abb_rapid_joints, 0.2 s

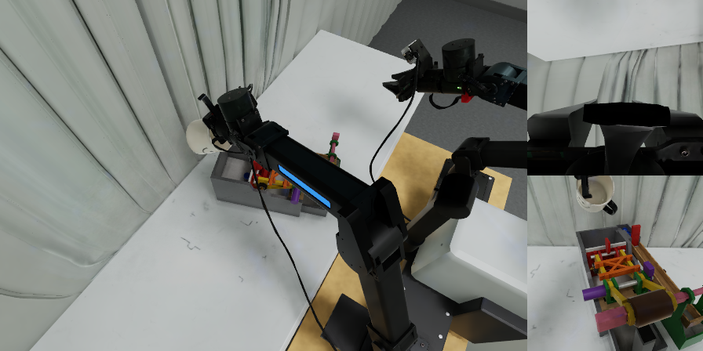R joints -14 41 34 -23 0 1, 281 -317 276, 83 -16 -53, 21 98 3, 44. L joints -19 120 102 -10 -4 78, 598 79 291, 85 -21 -49, 51 7 86, 6. Camera 192 420 874, 30 -42 -86, -83 -56 -1
T_ROB_R: MoveAbsJ [-14.1,40.8,33.6,-22.5,-0.3,0.6], vmax, fine, tool0;
T_ROB_R: g_MoveTo 43.5;
T_ROB_L: MoveAbsJ [-19.2,119.8,102.1,-9.9,-3.9,77.6], vmax, fine, tool0;
T_ROB_L: g_MoveTo 6.2;

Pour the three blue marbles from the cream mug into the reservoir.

T_ROB_R: g_MoveTo 43.4;
T_ROB_L: MoveAbsJ [-13.9,124.8,116.0,-29.0,-2.5,61.6], vmax, fine, tool0;
T_ROB_L: g_MoveTo 0.0;
